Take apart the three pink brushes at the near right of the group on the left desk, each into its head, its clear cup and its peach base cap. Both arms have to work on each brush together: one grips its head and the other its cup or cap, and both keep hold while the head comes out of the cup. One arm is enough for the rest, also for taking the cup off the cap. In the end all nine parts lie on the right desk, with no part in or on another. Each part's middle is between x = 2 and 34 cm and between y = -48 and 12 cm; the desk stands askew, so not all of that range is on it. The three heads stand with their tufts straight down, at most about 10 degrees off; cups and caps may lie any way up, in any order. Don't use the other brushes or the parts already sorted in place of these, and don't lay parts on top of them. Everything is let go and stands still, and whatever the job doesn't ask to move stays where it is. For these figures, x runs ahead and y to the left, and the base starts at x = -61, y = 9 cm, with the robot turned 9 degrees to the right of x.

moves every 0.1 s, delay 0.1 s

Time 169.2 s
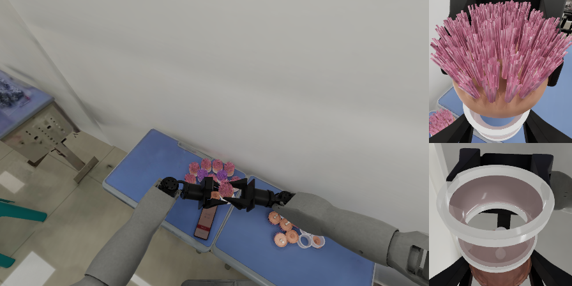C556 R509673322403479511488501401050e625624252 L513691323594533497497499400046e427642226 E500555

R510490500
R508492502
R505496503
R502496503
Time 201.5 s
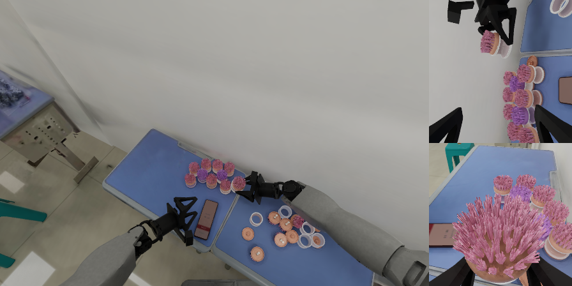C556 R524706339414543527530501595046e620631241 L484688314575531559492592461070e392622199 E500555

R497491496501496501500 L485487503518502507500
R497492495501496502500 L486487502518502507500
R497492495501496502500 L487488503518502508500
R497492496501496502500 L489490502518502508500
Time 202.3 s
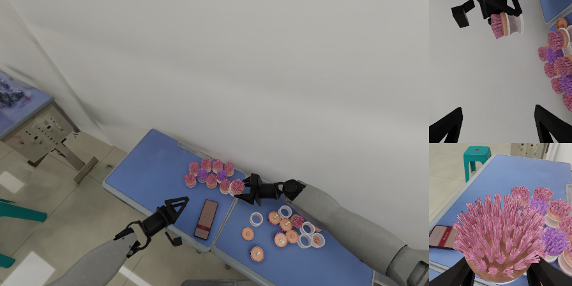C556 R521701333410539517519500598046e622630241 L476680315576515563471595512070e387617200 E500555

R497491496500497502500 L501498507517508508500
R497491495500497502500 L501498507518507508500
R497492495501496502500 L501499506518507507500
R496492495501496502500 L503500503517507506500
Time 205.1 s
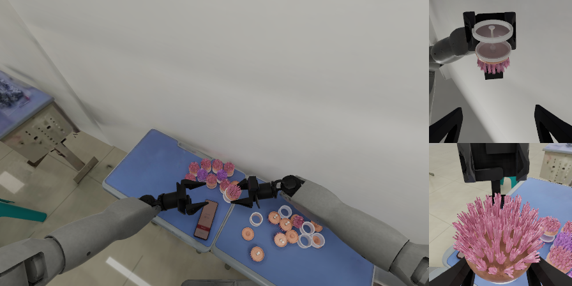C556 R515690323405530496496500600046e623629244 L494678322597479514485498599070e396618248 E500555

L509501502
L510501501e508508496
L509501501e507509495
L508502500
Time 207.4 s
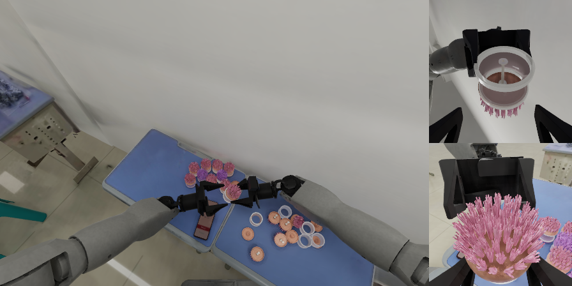C556 R515690323405530496496500600046e623629244 L512680322597479513486499599070e405625249 E500555

L517499504
L513500503
L510500503
L506499502
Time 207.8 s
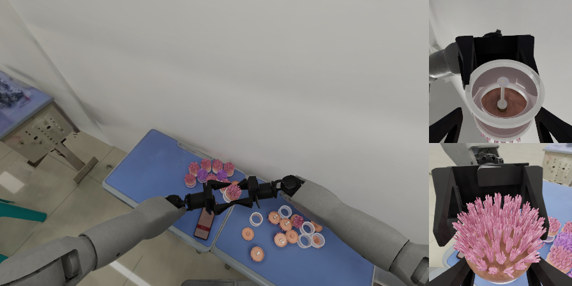C556 R515690323405530496496500600046e623629244 L518680323597479513486499599070e408627250 E500555

L503499502
L501500501500501500474
L500499501500501500474
L500499501500500500485
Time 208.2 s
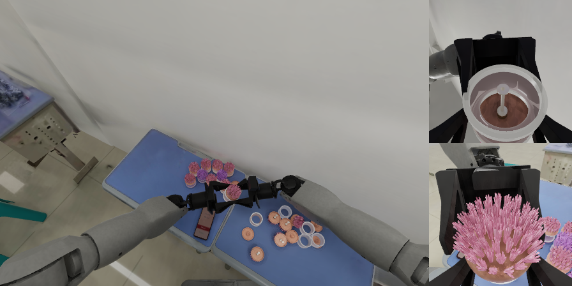C556 R515690323405530496496500600046e623629244 L519680323597479513486499599055e409627251 E500555

L500499500501500500494
L500499500501500500494
L500500499500500500494
L500500499500500500504
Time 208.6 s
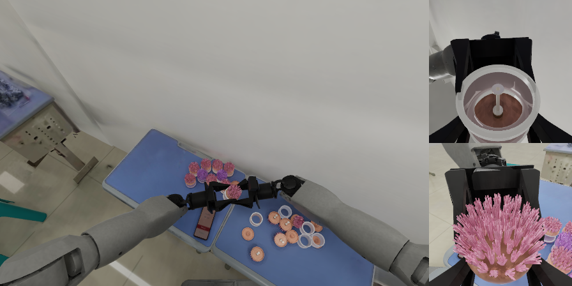C556 R515690323405530496496500600046e623629244 L519681324597479514486499599050e409627251 E500555

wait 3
L500499499
L501498499
L501496500
L501494499
L501490499
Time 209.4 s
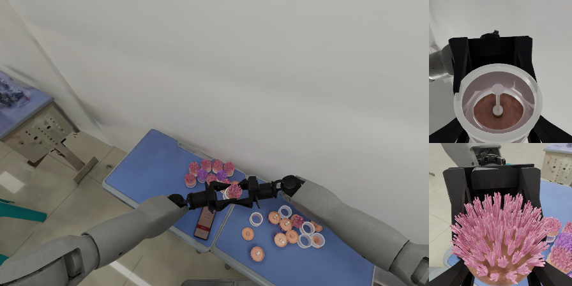C556 R515690323405530496496500600046e623629244 L520680324597479514485499599050e409627251 E500555

L501487499
L499482499e489491505
L496480500e486489504
L492480501
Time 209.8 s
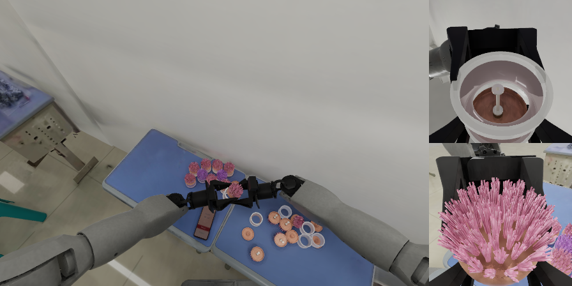C556 R515689323405529496495499600046e623629244 L520676323597480514486499599050e406625251 E500555

L488481502
L488487501
L489491502
L494495503
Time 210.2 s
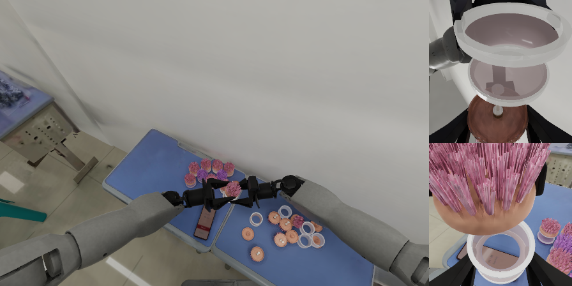C556 R515689323405530496496499600046e623629244 L517670322597479512487498599050e401621251 E500555

L497496503
L499498503
L499498503
L500498503
L499498503
L499498503
L499498503
L499498503
L500498502
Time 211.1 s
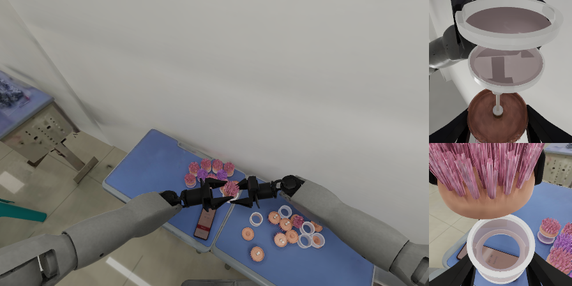C556 R515689323405530496496499600046e623629244 L516669322597480512487498599050e400621250 E500555

L500499502
hold
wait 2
R502503500500502499500 L496500499498499500500
R504505500500504499500 L492500498496498501500
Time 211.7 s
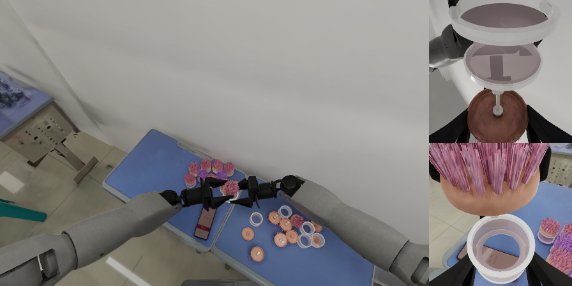C556 R515690323405530497496500600046e624629243 L516668322597479513486499599050e399620250 E500555

R512511498500509498500 L481501495492496502500
R517515494499513498500 L471503493489494503500
R525520483498515497500 L464505490486493503500
R527520474498516497500 L462506487485492503500
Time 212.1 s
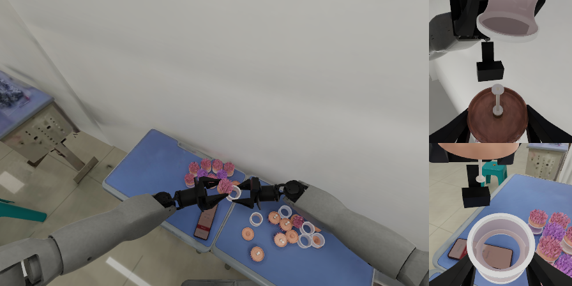C556 R519692325406532510511499599046e627628238 L509667322596483521480509598050e393617247 E500555

R522515477499511498500 L473504489489494502500
R520512474499510498500 L479504489490496501500
R520511473499512498500 L482504491489495501500e487493481
R522507472500513499500 L482503490488494500500e486492479
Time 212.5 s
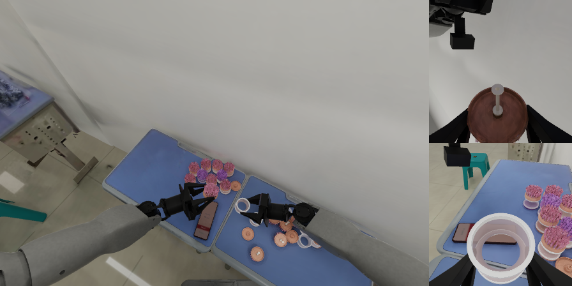C556 R527699316410535527528500596046e633626225 L498668320594489532471524593050e385611240 E500555

R526512468499513498500 L485508486487496500500
R525515463498512498500 L490512483486497500500
R523513464498512498500 L494509487487497499500
R514506479499508499500e505495475 L498504491493498499500
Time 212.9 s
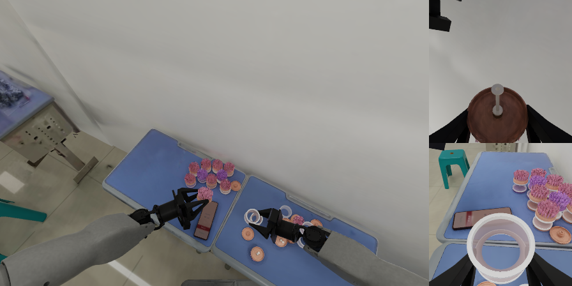C556 R536703305418538543546500589046e639622213 L493670317592495539466540585050e381608235 E500555

R515505480499508500500e504495475 L501507491492499499500
R518507476499511500500 L503509490489499498500
R521508471499513499500 L505510488487499497500
R515509474498507499500 L504509489492499499500
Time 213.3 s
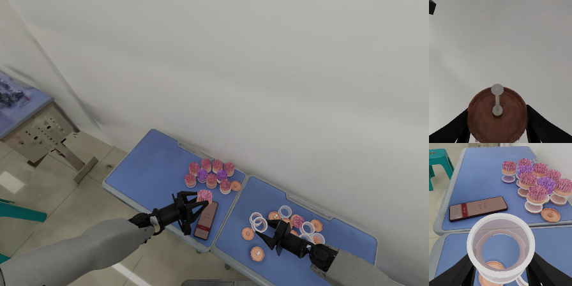C556 R543705298425539554558499581046e642619204 L494672315590498543465551578050e380608233 E500555

R515510475498507499500 L504508490492499498500
R519507477500511499500 L505508490489498497500
R523507474500514499500 L506510488487498497500
R514508476498507500500 L505507489492500498500
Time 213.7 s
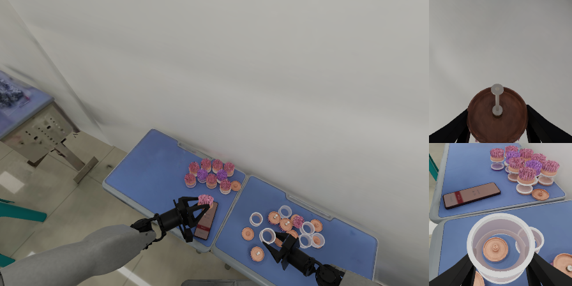C556 R550708290435541564570499572046e643616196 L494674312589501545464562570050e380609231 E500555

R512511474497508500500 L505508489491499498500
R518511477499512499500 L505510489488497497500
R520511479499513499500 L507510487487497497500
R512523479497512500500 L508511484485498496500
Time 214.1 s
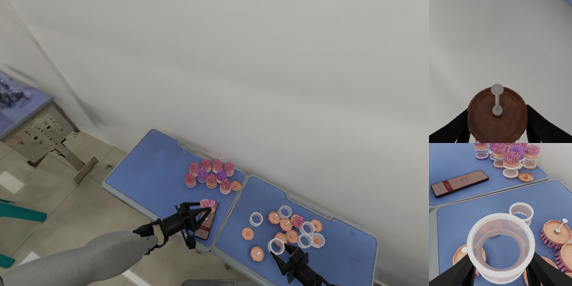C556 R557713282445543571579499561046e643614188 L496677309588504547465573559050e380609230 E500555

R508533485497514500500e473517477 L509513484483497495500
R504523495499511500500e477516484 L506510488489498497500
R496521502500508501500 L507509487489498497500
R495527506500505501500 L507510486486497496500
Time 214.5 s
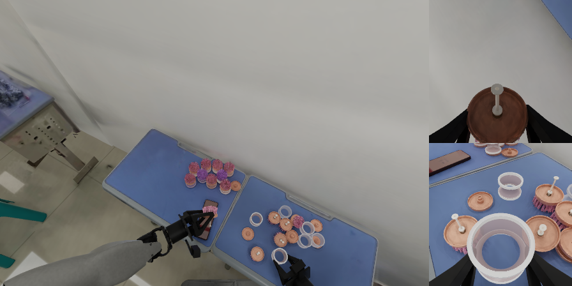C556 R561723276457547577587500548046e636618182 L498681305586509550467584543050e381611228 E500555

R499527509500505500500 L506509488488497496500
R494520507 L508510485487497496500
R494519503 L508512485483495495500
R498519501 L510514483481495493500
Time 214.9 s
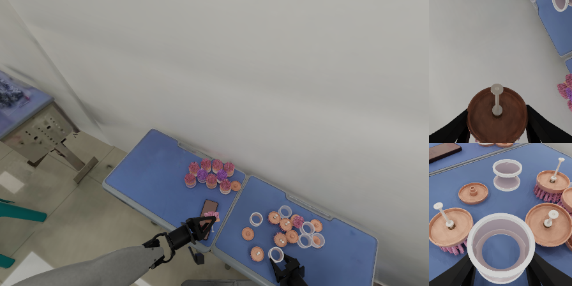C556 R560732278461547579590501544046e629624182 L500685302584513552470592525050e382612225 E500555

R498513500 L511514482482495493500
R496506500500500500518 L511514485482496493500
R496503500500500500518 L511513488481497492500
R497501499500500500513 L512513491481498492500e510511491
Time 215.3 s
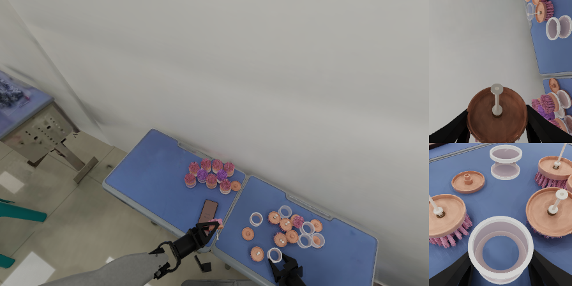C556 R561737278461547579590500544056e626627183 L503690297582519554479598498050e384615222 E500555

R498500499 L512513494482498492500e511512492
R498498497 L512514492482498492500
R499497496 L512515490481499492500
R501491492 L512514492481498492500
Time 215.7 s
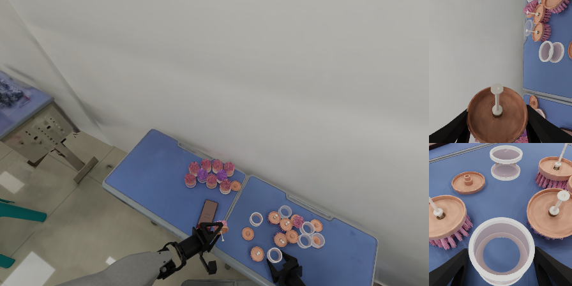C556 R560737279462547580590500543063e626626183 L507694295583523551491596472050e388619220 E500555

R503485489 L512513494482498493500
R504475491499497500500 L512512494482498493500
R504469495498496499500 L512513493482497493500
R503464510499494499500e524481500 L510512494484497494500
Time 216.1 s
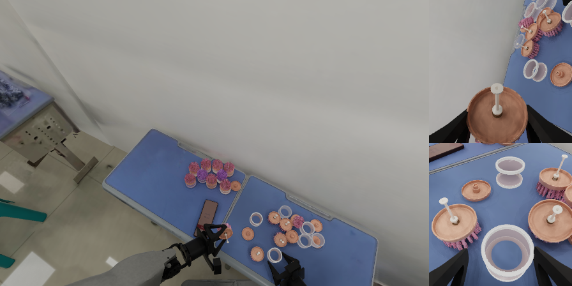C556 R560730276460548578589501546063e631622182 L511699294584527547502586448050e391622220 E500555

R502466520499493499500e521485505 L510511493485498494500
R500470523499494499500 L508509494487498495500
R496477527499493499464 L508509496488498496500
R495484533498491498464 L508509495488498496500
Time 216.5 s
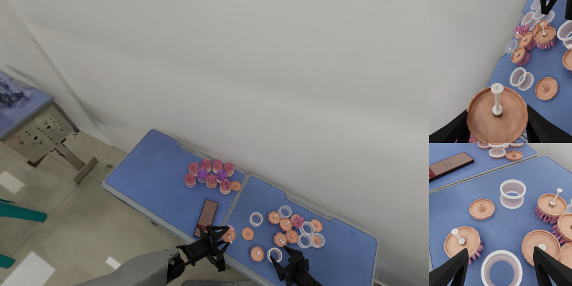C556 R559719281453551572584501554057e639617184 L515703293584530545510573432050e394624220 E500555

R496486538499492498477 L508509494488498495500
R495488541500492498500 L508509494488498495500
R493494540499491498500 L508510494488498496500
R493497542498491498500 L508509495488498497500
